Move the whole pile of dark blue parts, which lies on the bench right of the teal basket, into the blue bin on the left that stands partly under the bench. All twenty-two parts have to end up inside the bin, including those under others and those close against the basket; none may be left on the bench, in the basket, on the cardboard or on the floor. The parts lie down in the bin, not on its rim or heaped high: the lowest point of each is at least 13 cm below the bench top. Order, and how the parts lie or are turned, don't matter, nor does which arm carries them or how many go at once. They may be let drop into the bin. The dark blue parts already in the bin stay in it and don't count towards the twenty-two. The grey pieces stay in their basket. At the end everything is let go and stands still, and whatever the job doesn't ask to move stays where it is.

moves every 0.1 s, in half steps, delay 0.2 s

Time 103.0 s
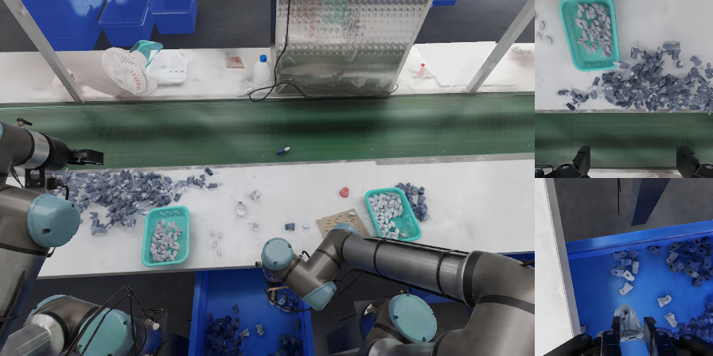C556 R504752310500600500485500401028 L381656368500588548400501498088

R500490500500500500516
R498490501500500500516
R498494501500500500510
R498496501
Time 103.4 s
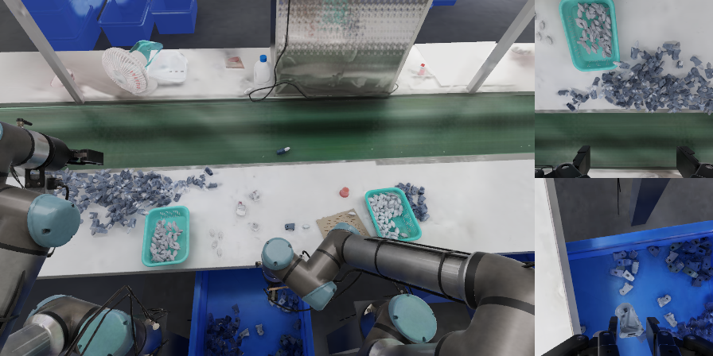C556 R504751310500600500485500401044 L381656368500588548400501498088

hold
hold
R501498507
R503496526500508500500
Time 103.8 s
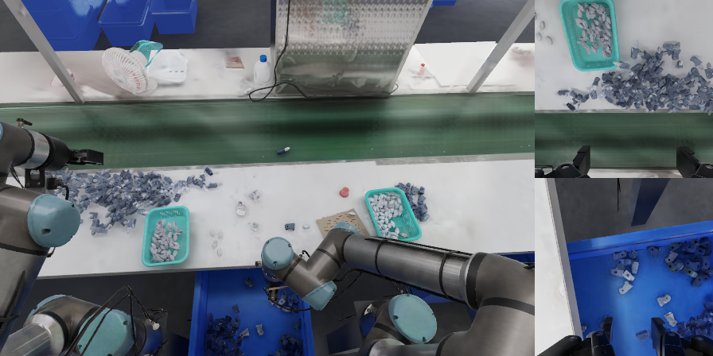C556 R504751310500600500485500401043 L381656368500588548400501498088

R508494556500518500500
R518490592500530500500
R529488630500542500500
R547486667500554500500
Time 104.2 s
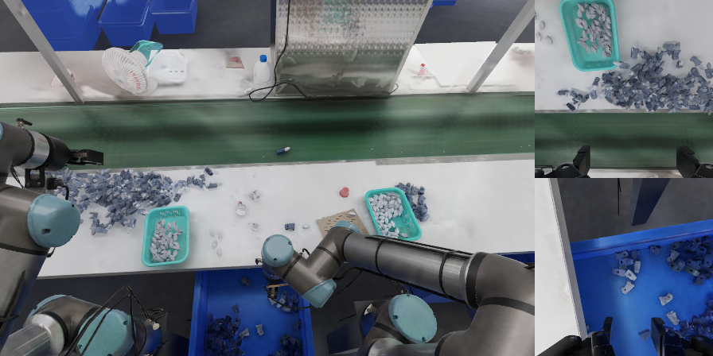C556 R504750314500600500481500402043 L381656368500588548400501498088

R569482700500566500500
R597478727500576500500
R585484682500560500500
R612482696500566500500
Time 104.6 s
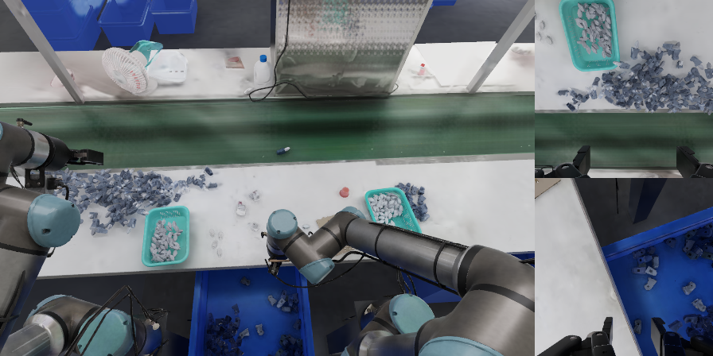C556 R509748335500600500459500409043 L381656368500588548400501498088

R644480705500574500500
R622484664500560500500
R661482681499570498500
R701480689499578498500
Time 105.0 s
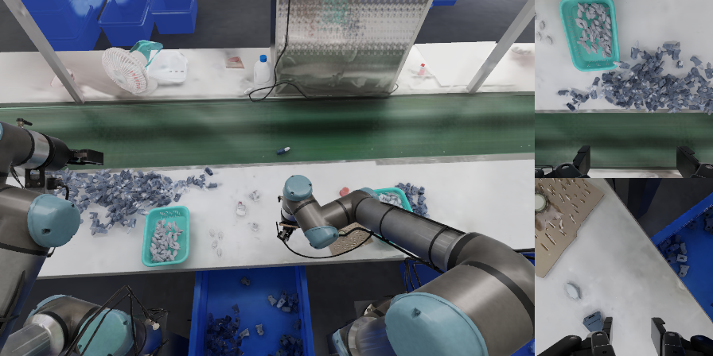C556 R523745359500600500435500424043 L381656368500588548400501498088

R669484651499564498500
R714482657500574500500
R753480651500580500500
R710484616500566500500
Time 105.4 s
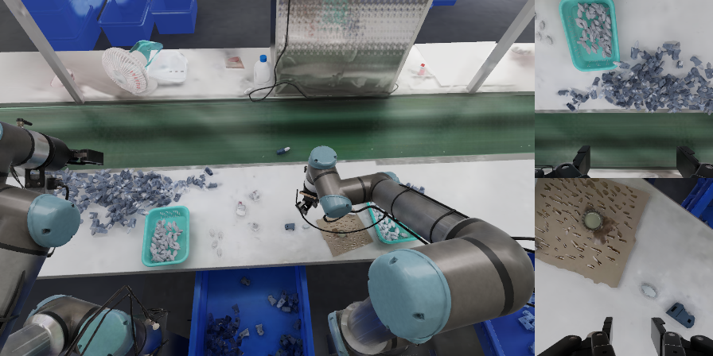C556 R543743379500600500416500445043 L381656368500588548400501498088

R750482611500574500500
R688488574498554501500
R731486572498564501500
R769484561498572501500
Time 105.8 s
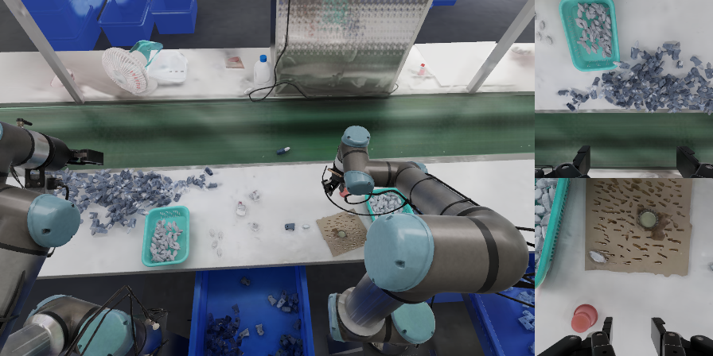C556 R571740394500600500404500472043 L381656368500588548400501498088

R723488545500558500500
R756486530500566500500
R770486510500568500500
R716490501500554500500
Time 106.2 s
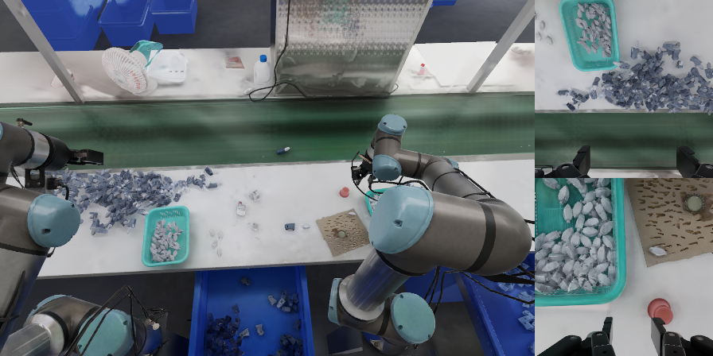C556 R598738401500600500400500498043 L381656368500588548400501498088

R731490486500558500500
R730490471498556501500
R731490460498556501500
R716490452498554501500
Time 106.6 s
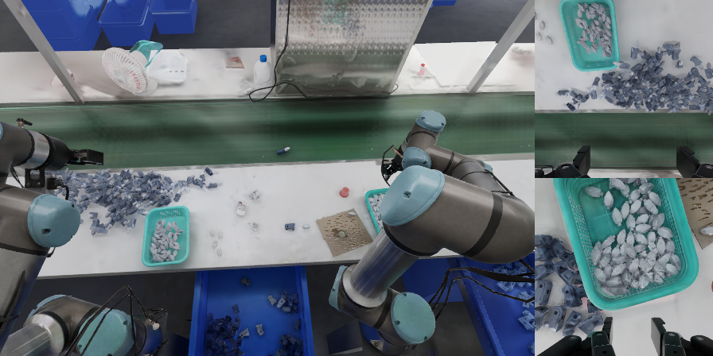C556 R627737401500600500403500522043 L381656368500588548400501498088

R684492452500546500500
R635496459500534500500
R588498471500522500500
R551502483500512500500
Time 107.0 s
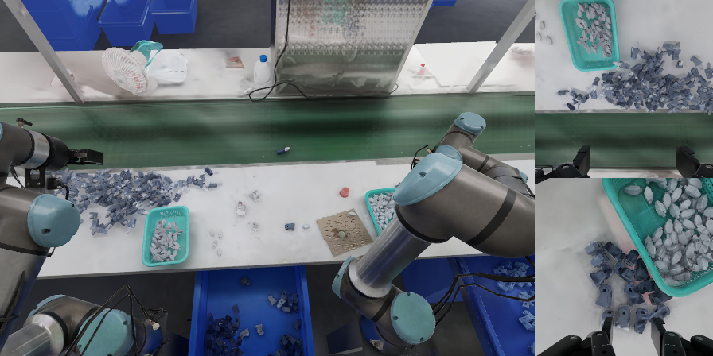C556 R651735396500600500409500542043 L381656368500588548400501498088

R528502490500506500500
R513504494
R507504496
R504504499
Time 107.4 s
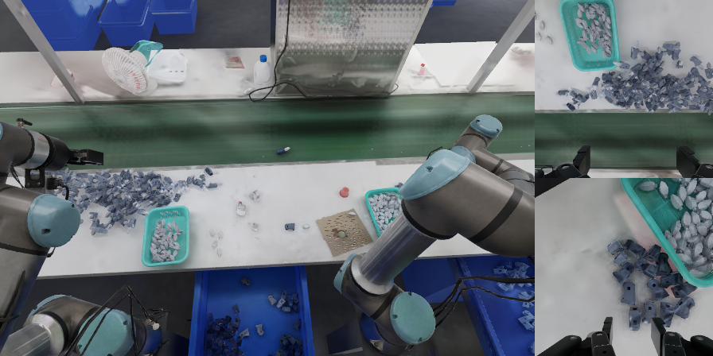C556 R657735394500600500412500547043 L381656368500588548400501498088

R502504499
hold
hold
hold
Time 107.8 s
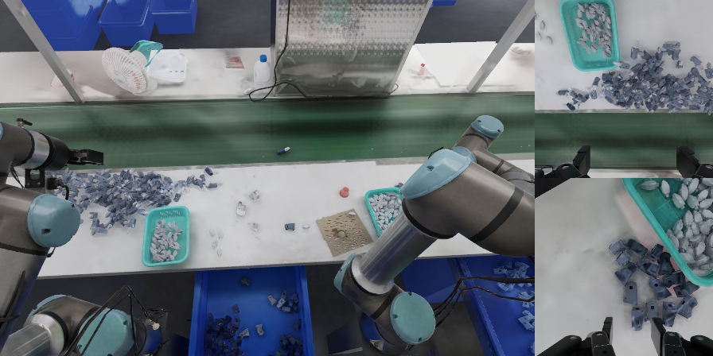C556 R657736394500600500412500547043 L381656368500588548400501498088

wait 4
R497508497500500500494
R495516491500500500494
R493526488500500500494
R491532486
R493538485
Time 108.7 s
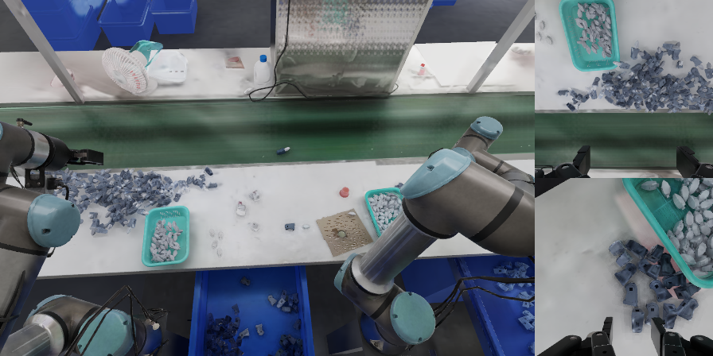C556 R657737394500600500412500547038 L381656368500588548400501498088

R494540487
R495542488
R495542491
R498544494
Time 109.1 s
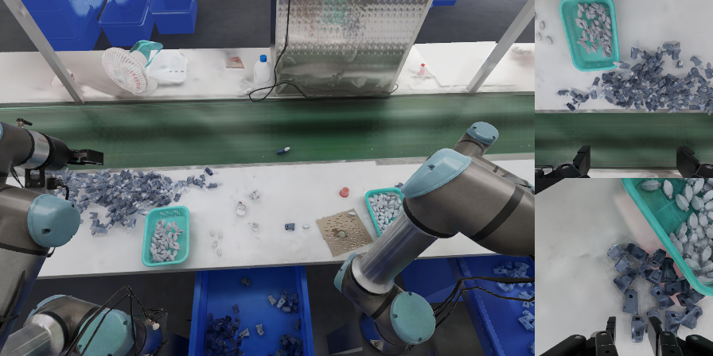C556 R656741392500600500412500547037 L381656368500588548400501498088

R499544496
R500544497
R502544499
R502544499
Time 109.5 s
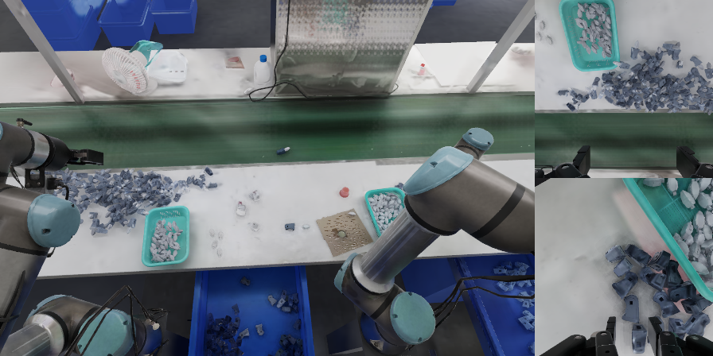C556 R655746391500600500412500547037 L381656368500588548400501498088

R502544499
R502544499
R500544500
R500546500
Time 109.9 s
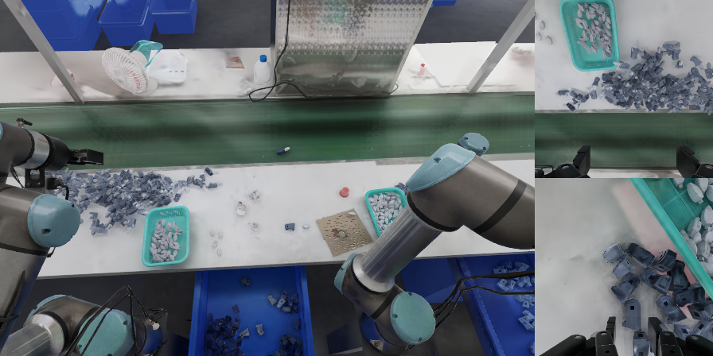C556 R655752391500600500412500547037 L381656368500588548400501498088

R500546500
R501538502
R501532502
R501520502500500500463
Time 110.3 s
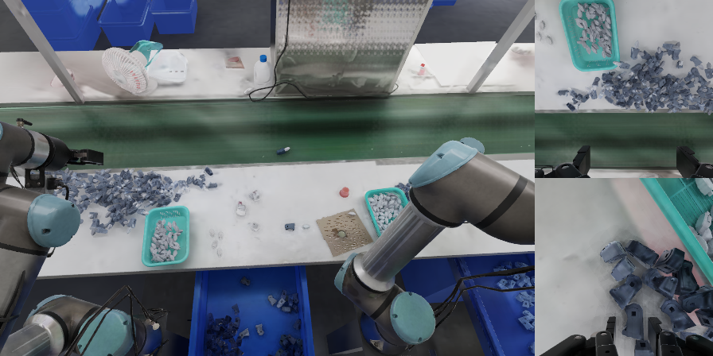C556 R655757391500600500412500547037 L381656368500588548400501498088

R500512500500502500463
R500506500500502500464
hold
R500502500500500500475
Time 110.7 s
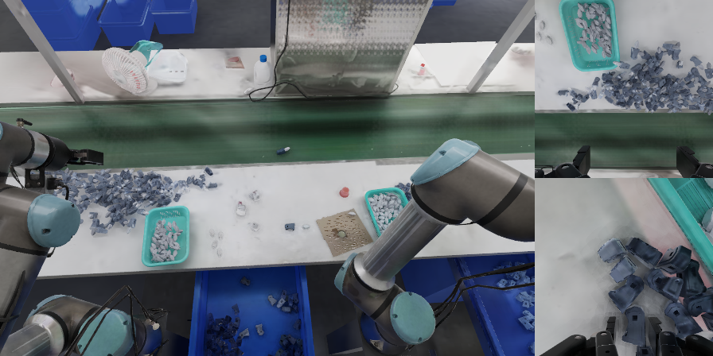C556 R655759391500600500412500547025 L381656368500588548400501498088

R500502500500500500475
R500502500500500500475
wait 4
R500454500
R500408500
R500360500
R504326502
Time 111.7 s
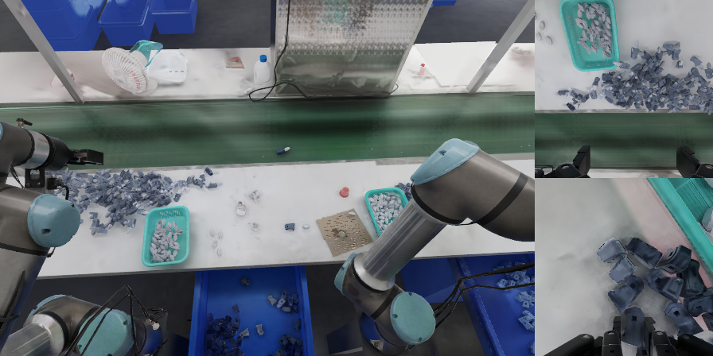C556 R655758391500600500412500547025 L381656368500588548400501498088

R503358500
R512372521
R524388540
R522416539
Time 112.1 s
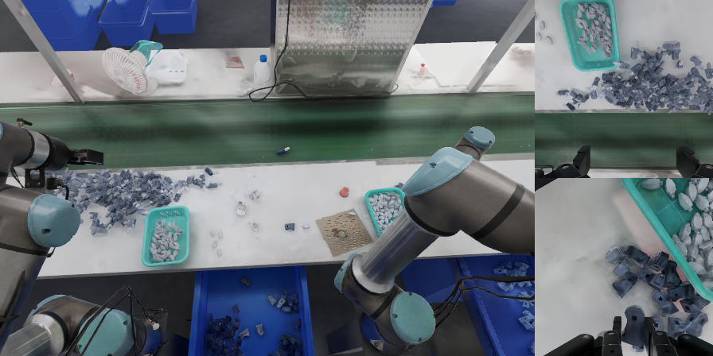C556 R656740391500600500412500547025 L381656368500588548400501498088

R517442533
R510464521
R505482512
R502490506
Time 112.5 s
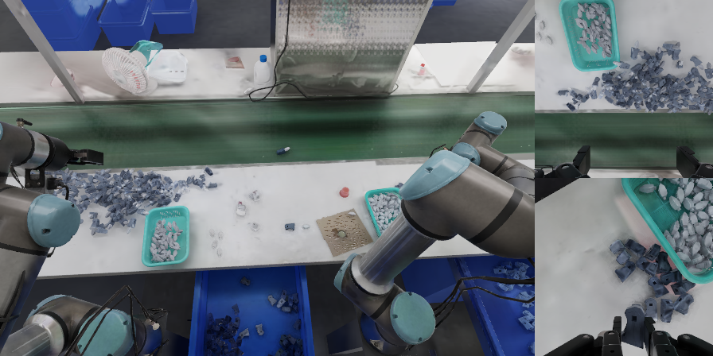C556 R658731395500600500412500547025 L381656368500588548400501498088

R501494504
R500496503
hold
hold
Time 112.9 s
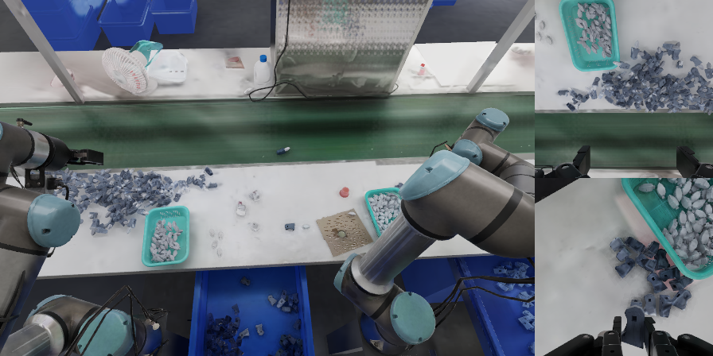C556 R658730396500600500412500547025 L381656368500588548400501498088

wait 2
R493502501500498500490
R469504510500492500490
R430508522500482500490
R382514534500470500490
R332516542500458500490
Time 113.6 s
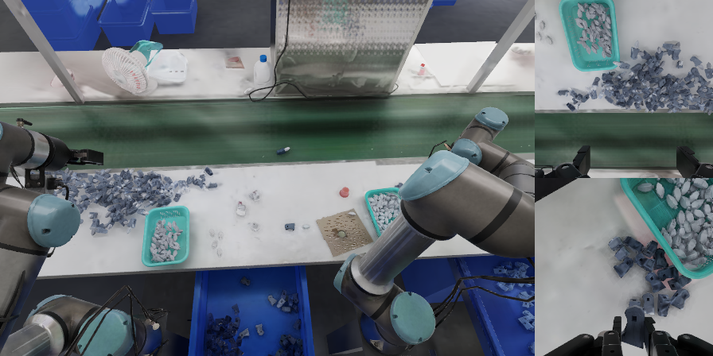C556 R656730397500600500411500546025 L381656368500588548400501498088

R281520544500446500490
R233524537500434500490
R282520524500446500490
R254522509500440500490
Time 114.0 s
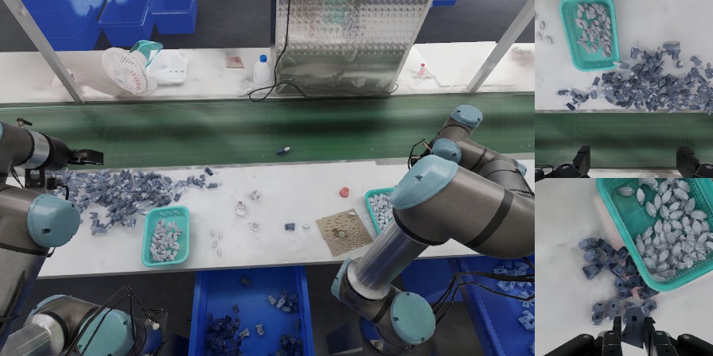C556 R635732402500600500404500529025 L381656368500588548400501498088

R227526489500432500490
R278522485500444500490
R241526462500434500490
R216530433500424500490
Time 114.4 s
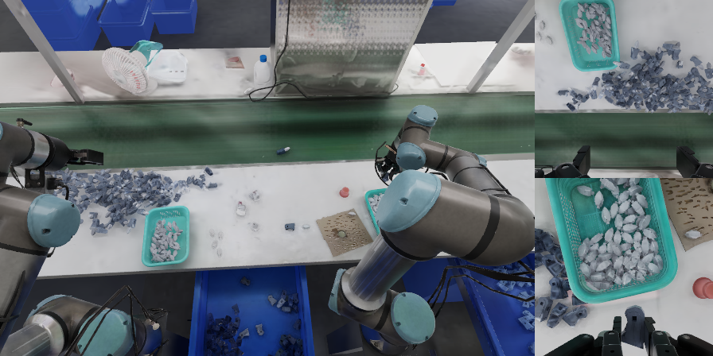C556 R605735404500600500400500503025 L381656368500588548400501498088

R270524438500438500490
R243528406502428499490
R313520424502446499490
R284524389502436499490
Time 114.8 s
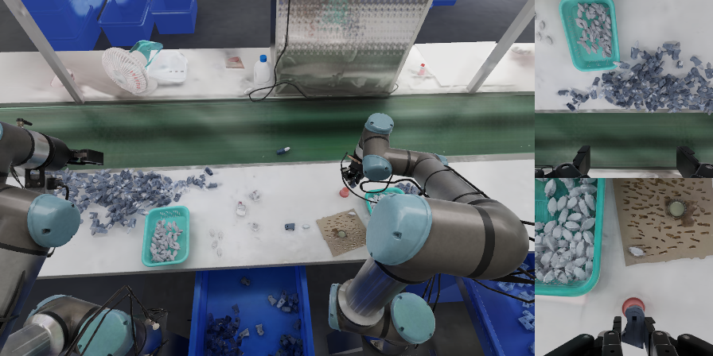C556 R575738397500600499403500476025 L381656368500588548400501498088

R264530354500424500490
R309524373500438500490
R295528338500428500490
R299530308500422500490
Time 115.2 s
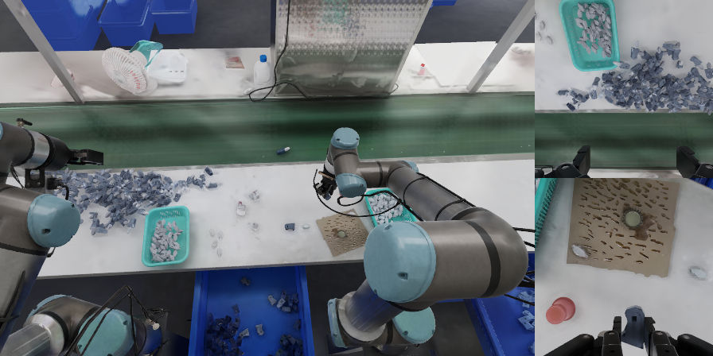C556 R548741384500600500413500450025 L381656368500588548400501498088

R343524339500438500490
R344528312500430500490
R357530293500428500490
R392524332500442500490
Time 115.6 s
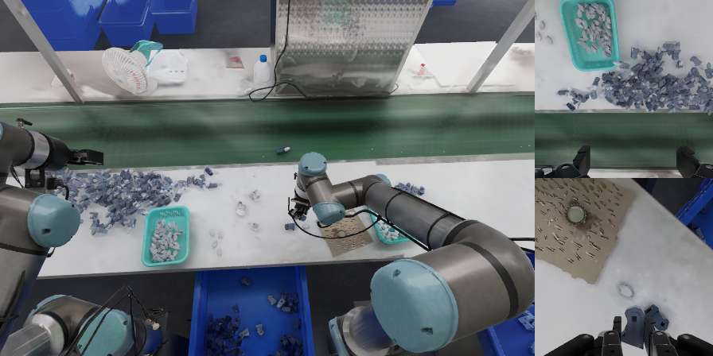C556 R526745364500600500431500428025 L381656368500588548400501498088

R401526314500438500490
R416526307500436500490
R426526298500434500490
R439526300501436502490
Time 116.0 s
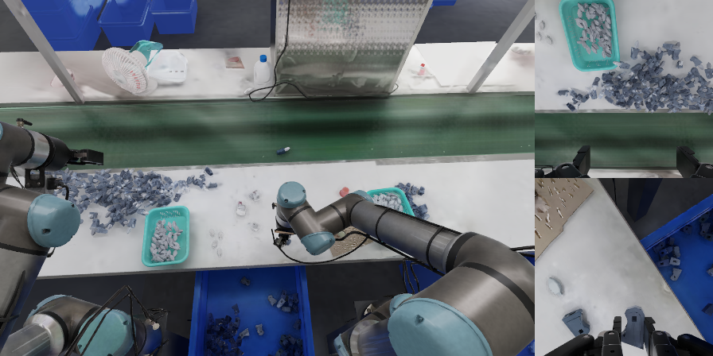C556 R512748342500600500452500412025 L381656368500588548400501498088

R456522320501442502490
R472518351501452502490
R482514392500466500490
R490508430500478500490
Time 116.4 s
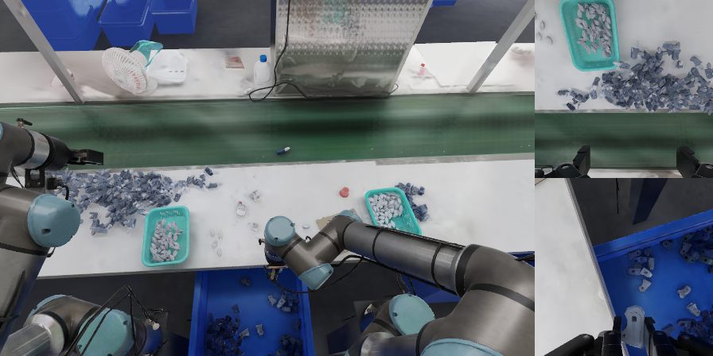C556 R505751319500600500476500403025 L381656368500588548400501498088

R495506460500488500490
R498502479500494500490
R499502490
R500500494
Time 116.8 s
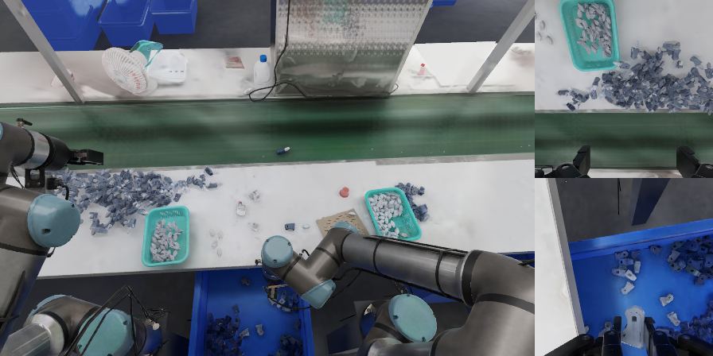C556 R503752311500600500485500401025 L381656368500588548400501498088

hold
hold
hold
hold
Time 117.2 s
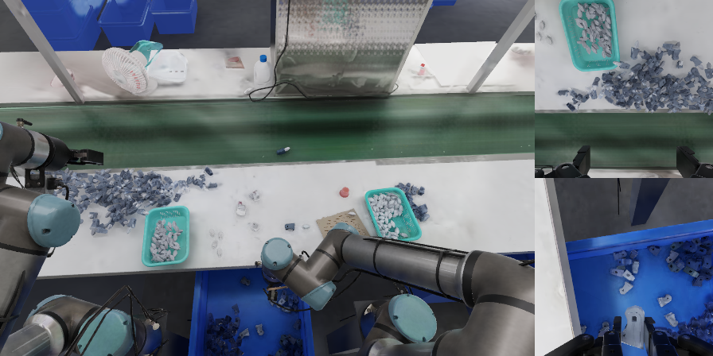C556 R503752310500600500485500401025 L381656368500588548400501498088

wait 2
R500496500500500500529
R500490500500500500529
R500490500500500500529
R498492501500500500529
R498494501500500500519
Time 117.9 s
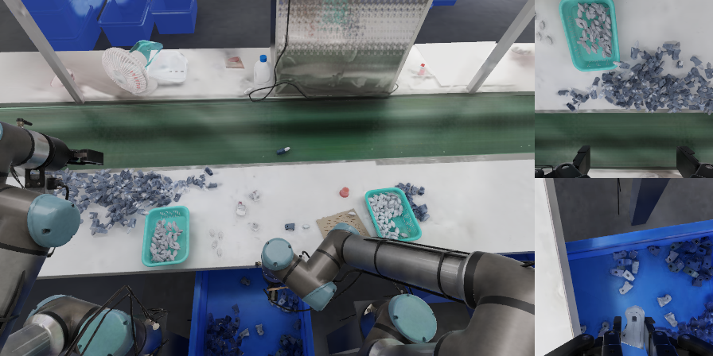C556 R504752310500600500485500401034 L381656368500588548400501498088

R498496501500500500505
hold
hold
hold
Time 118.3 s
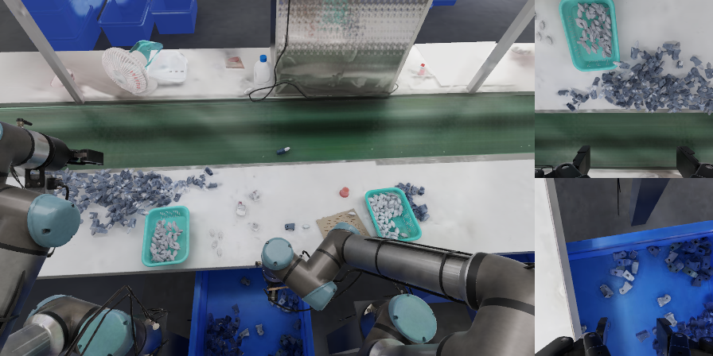C556 R504751310500600500485500401054 L381656368500588548400501498088

R499498508
R502496527
R506494560500502500500
R516490599500506500500
